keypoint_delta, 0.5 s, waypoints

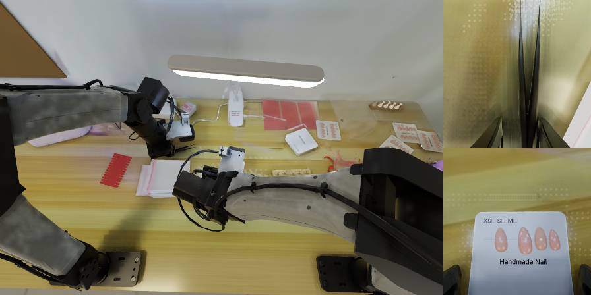R 18 545 200, 14 75 64, 98 0 -21, 87. L -167 545 282, 16 99 6, 33 0 -94, 27. Camera 558, -1 88 47, 100 1 0

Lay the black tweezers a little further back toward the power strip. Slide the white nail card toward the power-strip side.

R502502501510503494488504497 L499503498498499507505500487
